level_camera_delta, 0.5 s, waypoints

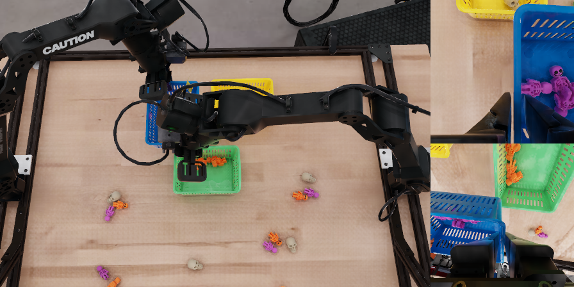R -92 868 332, -49 86 12, 2 15 -99, 6. L -116 866 477, 30 95 -13, 2 -14 -99, 6. Camera 1006, -1 93 36, 100 1 0

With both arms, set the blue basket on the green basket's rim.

R547506434499500500494 L547505433499500499494
